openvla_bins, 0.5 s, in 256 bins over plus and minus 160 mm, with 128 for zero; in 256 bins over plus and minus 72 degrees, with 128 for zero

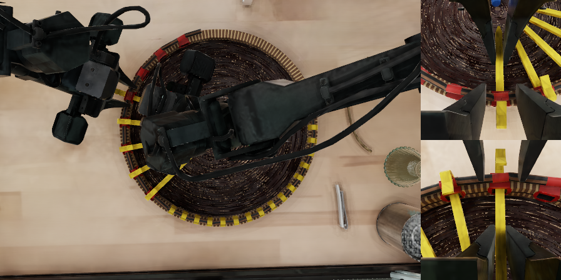R -83 -54 658, -59 -21 78, 33 -94 0, 7. L -132 -71 633, 60 22 77, -34 94 0, 25. Camera 701, 1 0 -100

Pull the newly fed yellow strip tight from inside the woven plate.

138 130 129 128 128 128 0 129 128 131 128 128 128 82
